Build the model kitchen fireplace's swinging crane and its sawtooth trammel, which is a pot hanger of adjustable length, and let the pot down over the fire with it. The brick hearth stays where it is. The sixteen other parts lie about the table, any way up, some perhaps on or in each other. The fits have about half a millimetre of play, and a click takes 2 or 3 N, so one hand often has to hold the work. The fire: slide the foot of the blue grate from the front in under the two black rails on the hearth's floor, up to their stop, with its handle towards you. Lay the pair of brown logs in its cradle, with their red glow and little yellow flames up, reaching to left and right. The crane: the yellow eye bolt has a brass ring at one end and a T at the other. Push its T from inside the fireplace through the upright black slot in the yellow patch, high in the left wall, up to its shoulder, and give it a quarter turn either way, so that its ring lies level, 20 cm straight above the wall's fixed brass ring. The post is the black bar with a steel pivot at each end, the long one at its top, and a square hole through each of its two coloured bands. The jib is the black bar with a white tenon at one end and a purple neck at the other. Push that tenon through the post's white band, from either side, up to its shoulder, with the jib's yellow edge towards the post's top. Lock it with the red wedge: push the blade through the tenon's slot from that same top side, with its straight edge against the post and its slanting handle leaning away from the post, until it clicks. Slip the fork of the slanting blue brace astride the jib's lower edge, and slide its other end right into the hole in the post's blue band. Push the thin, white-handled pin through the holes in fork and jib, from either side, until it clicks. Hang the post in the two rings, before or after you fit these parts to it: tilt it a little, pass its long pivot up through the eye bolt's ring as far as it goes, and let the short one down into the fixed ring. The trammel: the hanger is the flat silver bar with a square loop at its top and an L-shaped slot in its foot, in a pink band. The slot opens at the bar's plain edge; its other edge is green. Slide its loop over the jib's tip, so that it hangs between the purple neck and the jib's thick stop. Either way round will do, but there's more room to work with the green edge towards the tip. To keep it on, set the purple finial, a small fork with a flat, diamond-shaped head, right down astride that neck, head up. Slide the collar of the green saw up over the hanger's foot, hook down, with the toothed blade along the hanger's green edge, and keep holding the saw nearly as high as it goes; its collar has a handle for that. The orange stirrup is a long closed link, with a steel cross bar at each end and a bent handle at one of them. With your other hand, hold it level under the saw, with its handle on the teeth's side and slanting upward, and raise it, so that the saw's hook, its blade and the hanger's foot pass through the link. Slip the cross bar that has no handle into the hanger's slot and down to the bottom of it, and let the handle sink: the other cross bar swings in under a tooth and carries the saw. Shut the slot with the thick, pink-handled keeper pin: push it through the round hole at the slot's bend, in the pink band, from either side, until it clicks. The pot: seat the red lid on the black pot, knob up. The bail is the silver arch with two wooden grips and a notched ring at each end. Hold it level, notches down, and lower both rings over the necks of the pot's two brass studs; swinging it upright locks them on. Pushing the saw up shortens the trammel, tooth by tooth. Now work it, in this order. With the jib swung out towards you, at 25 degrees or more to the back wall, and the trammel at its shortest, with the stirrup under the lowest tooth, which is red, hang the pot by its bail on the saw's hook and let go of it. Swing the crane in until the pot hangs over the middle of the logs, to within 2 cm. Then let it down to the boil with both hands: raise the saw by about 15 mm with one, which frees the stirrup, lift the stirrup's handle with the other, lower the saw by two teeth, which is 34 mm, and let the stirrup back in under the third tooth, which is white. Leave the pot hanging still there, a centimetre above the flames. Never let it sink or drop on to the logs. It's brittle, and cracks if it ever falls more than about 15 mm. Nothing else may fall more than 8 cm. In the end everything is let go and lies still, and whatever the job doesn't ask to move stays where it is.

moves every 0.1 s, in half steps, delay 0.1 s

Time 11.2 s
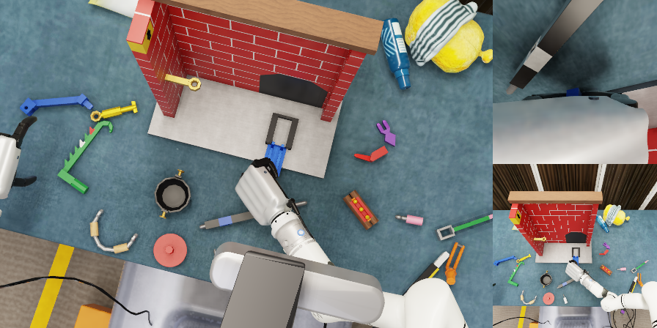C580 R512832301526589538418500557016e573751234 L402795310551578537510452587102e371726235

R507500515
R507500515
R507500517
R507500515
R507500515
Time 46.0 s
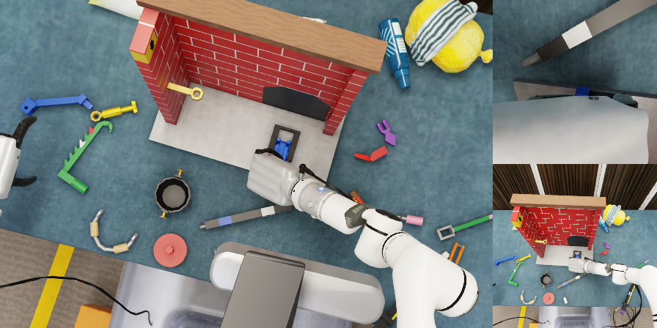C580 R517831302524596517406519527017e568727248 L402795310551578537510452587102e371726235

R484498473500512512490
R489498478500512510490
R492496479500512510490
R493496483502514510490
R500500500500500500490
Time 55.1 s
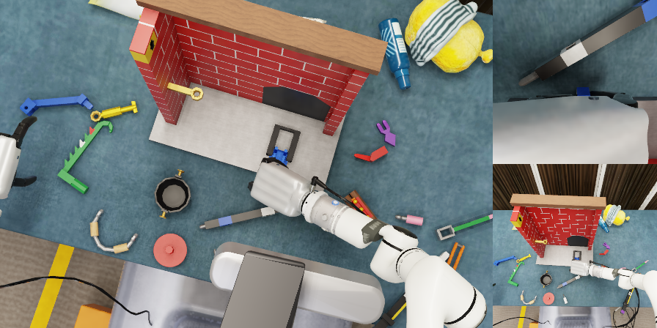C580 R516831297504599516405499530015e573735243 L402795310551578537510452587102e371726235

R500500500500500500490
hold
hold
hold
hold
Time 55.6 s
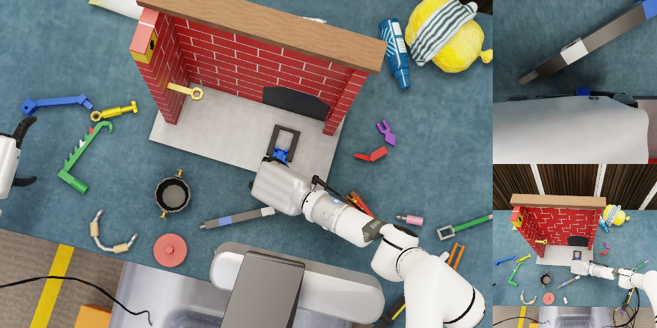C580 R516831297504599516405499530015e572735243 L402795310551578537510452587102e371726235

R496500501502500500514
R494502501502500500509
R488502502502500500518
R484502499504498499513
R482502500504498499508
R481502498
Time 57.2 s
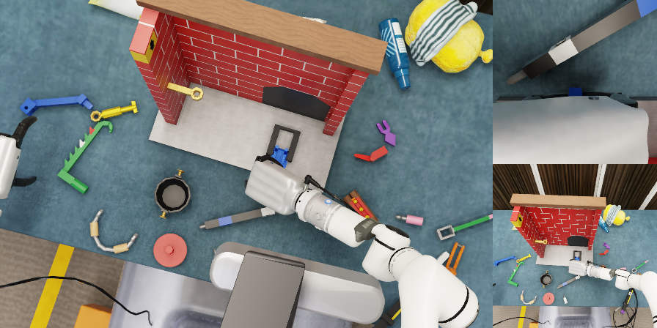C580 R513832299506598519404500529015e571737243 L402795310551578537510452587102e371726235

R497500496500498502489
R495500497
R495500497
R495500497
R495500497
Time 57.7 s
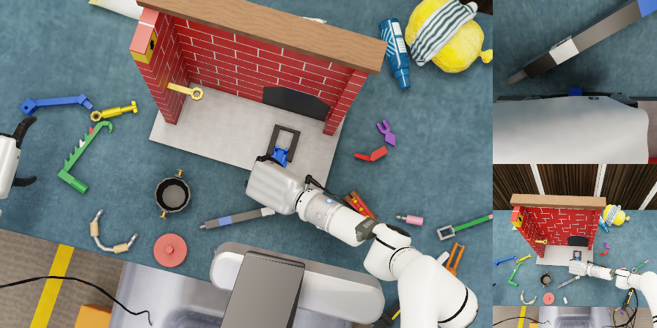C580 R513833299505598519404500528015e571737243 L402795310551578537510452587102e371726235

R495500497
R495500497
R495500497
R497500496
R497500496
R497500496
R497500496
R497500496
R497500496
hold
R502498502500502498490
R507496505
R509496506500504498490
R513496514
R512498520
R515498524
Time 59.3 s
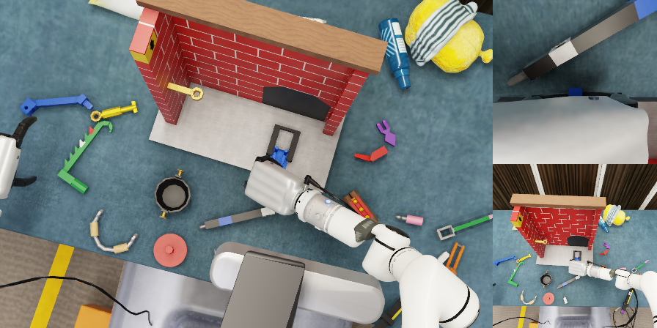C580 R513832299506598518404500529015e571737243 L402795310551578537510452587102e371726235

R515498524
R513498524
R513498524
R512498518
R511498516
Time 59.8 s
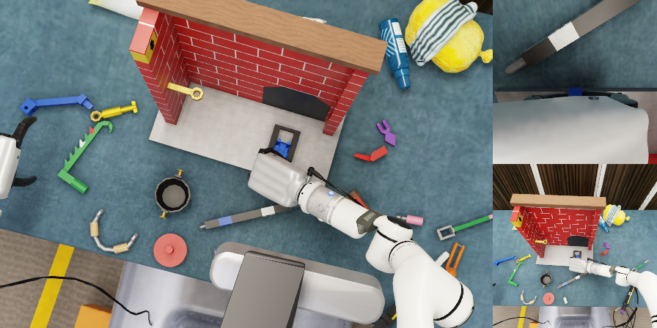C580 R515832302506598518404500529015e569737244 L402795310551578537510452587102e371726235

R512498520
R513498524
R513498524
R513498524
R513498524
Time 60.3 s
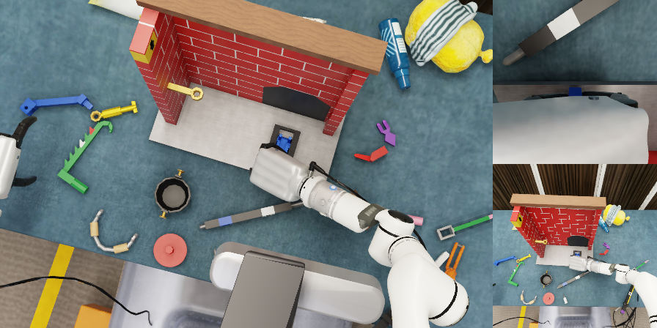C580 R516832305506598518404500529015e567738245 L402795310551578537510452587102e371726235

R510498518
R510498518
R510498520
R509498516
R508498511
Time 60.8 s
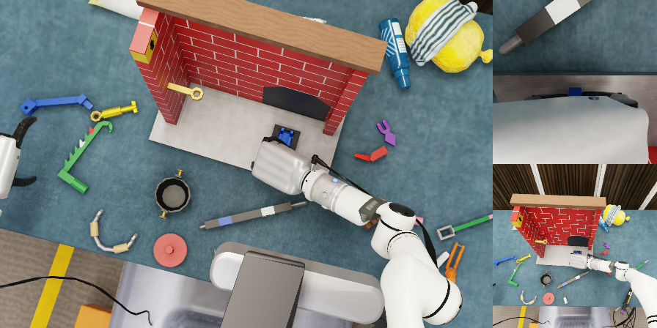C580 R516832308506598518404500529015e566740245 L402795310551578537510452587102e371726235

R508496509
R508496509
R506498509
R506498509
R508496509
R500500500500500500490
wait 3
R501500506
R502500510
R503498514500498500490
R502498518
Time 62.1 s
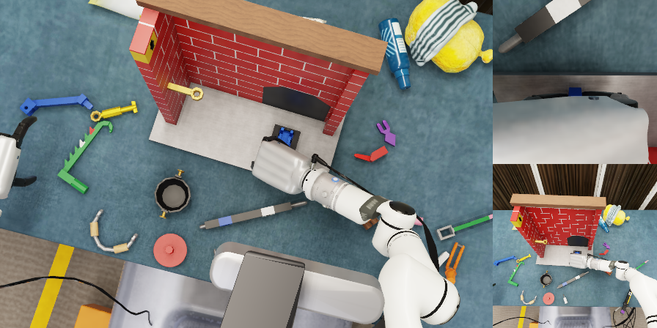C580 R516832308505598518404500528015e565741245 L402795310551578537510452587102e371726235

R500500500500500500490
R500500500500500500490
hold
hold
hold
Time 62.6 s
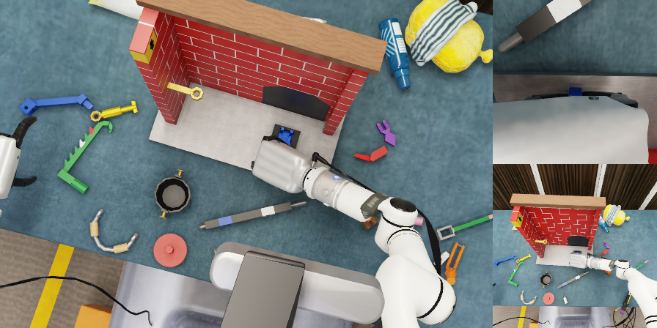C580 R516832308504598517404500527015e564742245 L402795310551578537510452587102e371726235

hold
R501500506
R502500508
R500500512
R501500514502498500490
R502500518
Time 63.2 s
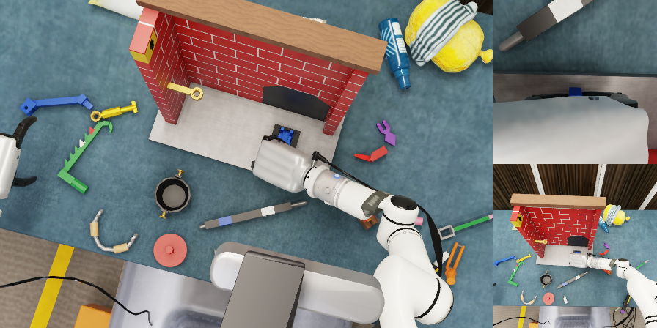C580 R516833308504599516403499526015e563742245 L402795310551578537510452587102e371726235

R500500500500500500490
R500500500500500500490
R502500498
R501500494
R499500494e504496501
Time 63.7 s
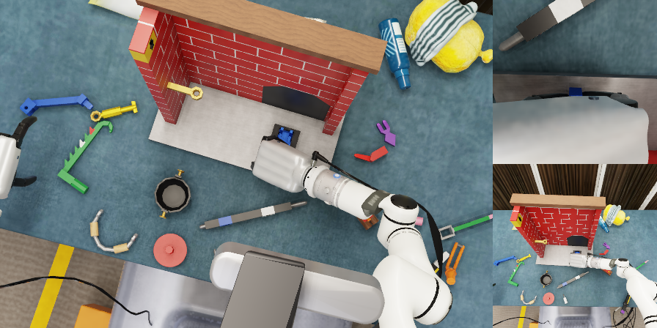C580 R516833308503599516403499526015e563743245 L402795310551578537510452587102e371726235

hold
hold
R502500500500500500514
R502500500500500500511
R502500500500500500509
hold
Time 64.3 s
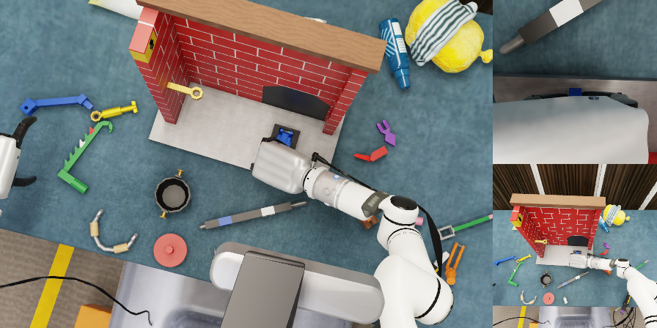C580 R516833307503599515403499525016e564742245 L402795310551578537510452587102e371726235

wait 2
R502498502502514500508
R502498502502528498508
R502498498498538500506
R501496496498538500500
R501498494498540500500
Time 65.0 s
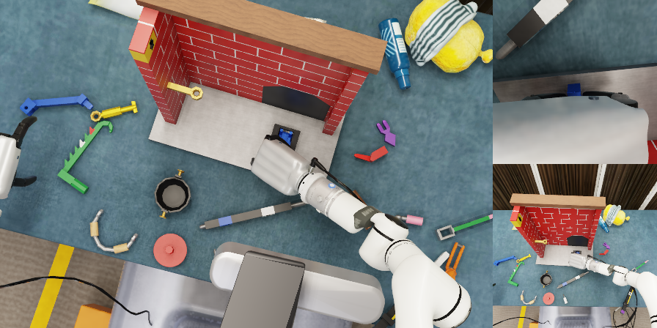C580 R517832309509598518409500542020e569739243 L402795310551578537510452587102e371726235

R499496494498540502500
R498502492495526505496
R496504493493510505500
R500504498498502500495
R502504498
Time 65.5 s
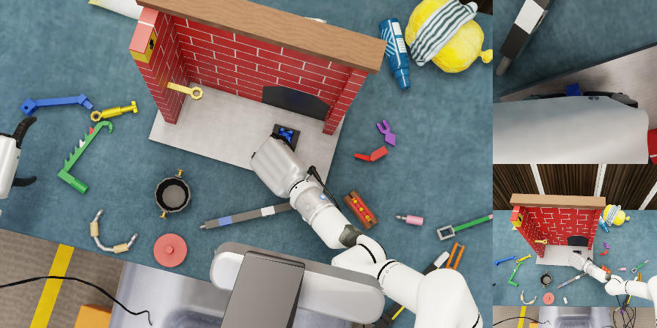C580 R517832308512598516420500560021e576743238 L402795310551578537510452587102e371726235

R500504498500500500482
R502502498500500500483
R502502498498500500487
R502502498498500500487
R502504498500500498488
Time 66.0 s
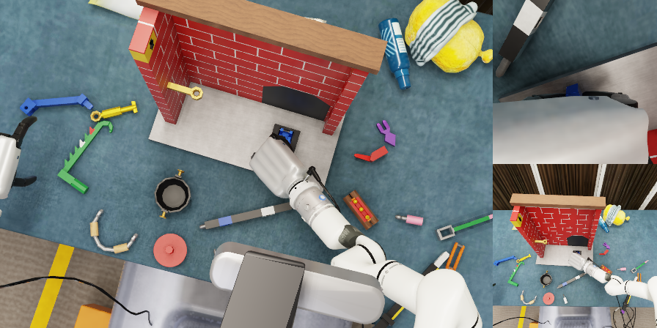C580 R517832308511598516421499561017e575743238 L402795310551578537510452587102e371726235

R502504498
hold
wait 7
R502498502
R501496506
R502494510
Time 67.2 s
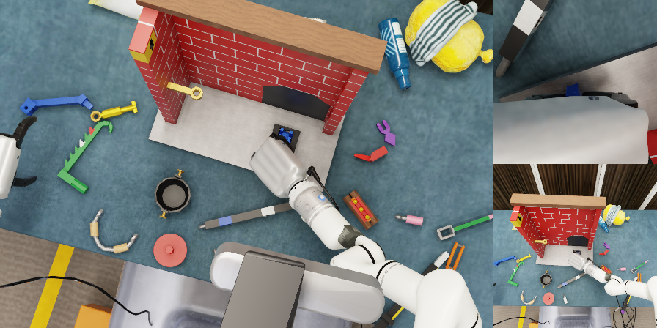C580 R517832308512598516421500561017e575743238 L402795310551578537510452587102e371726235

R502490512
R503488514
R501486514
R501486514
R501486514
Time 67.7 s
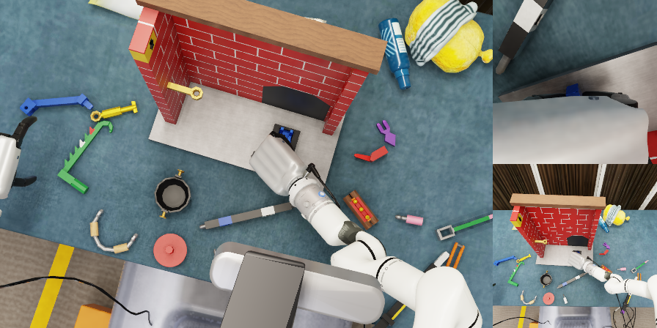C580 R517832309513598514420502560016e575742239 L402795310551578537510452587102e371726235

R503486514
R503486514
R502488512
R500488512
R500488512
R500488512
R501488516
R502488520
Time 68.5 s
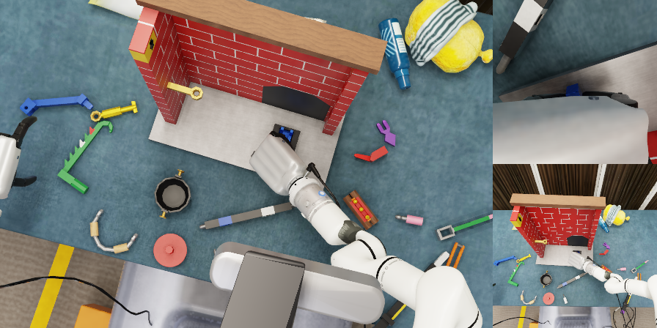C580 R517832309513598514420502560016e575741239 L402795310551578537510452587102e371726235

R503488524
R504488528
R500500500500500500490
R500500500
hold
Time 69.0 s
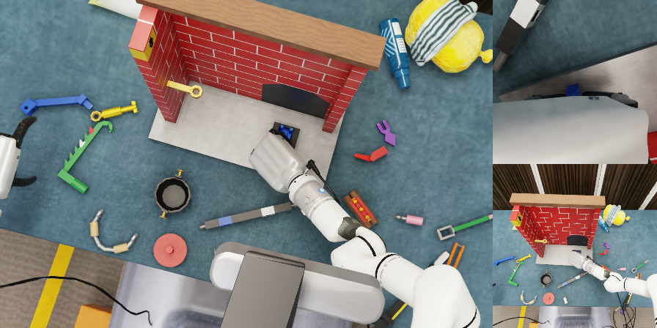C580 R517832310513598513420502560016e574741239 L402795310551578537510452587102e371726235

hold
hold
R503498504
R504494507
R504492511
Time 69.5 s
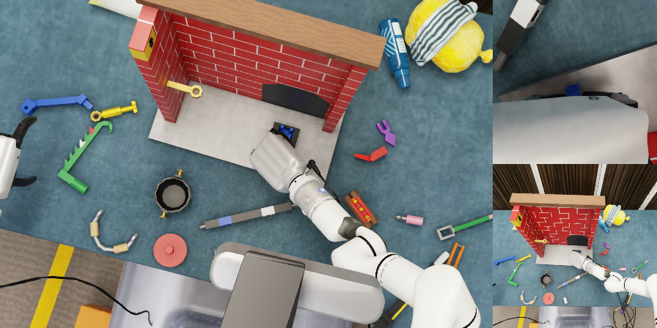C580 R517832310512598513420502560016e574741240 L402795310551578537510452587102e371726235

R507492513
R507490517
R510486518
R511486522
R511484526
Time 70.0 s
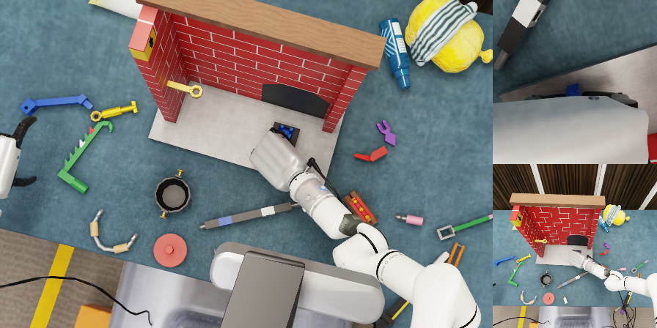C580 R517832310512599511419503559016e574740240 L402795310551578537510452587102e371726235

R510484531
R511486533506500499490
R509486535506500499490
R509484535508500498490
R509484533508500500490
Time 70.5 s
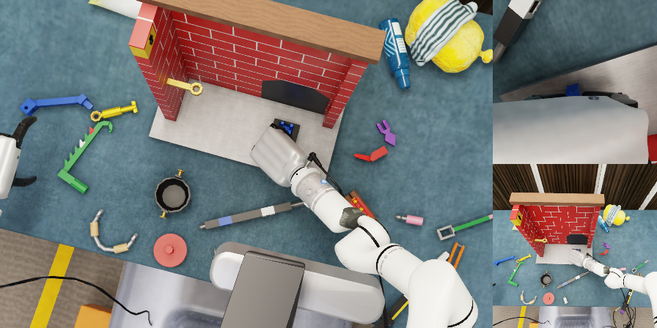C580 R517832312512599510419504558016e572739242 L402795310551578537510452587102e371726235

R506484531506500501490
R507486533506500501490
R505486534508500500490
R505484527508500500490
R500500500500500500490
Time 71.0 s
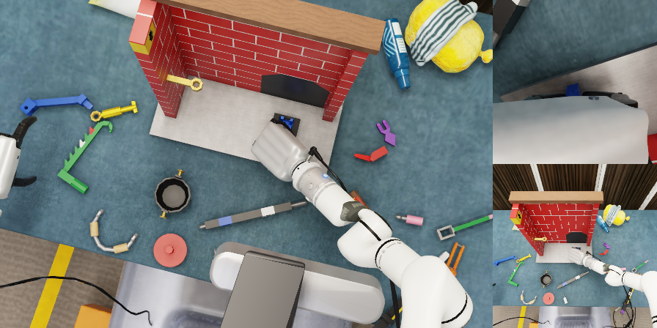C580 R518832315512599511418504557016e570739243 L402795310551578537510452587102e371726235

R500500500500500500490
R500498490
R500498490
R499498494
hold
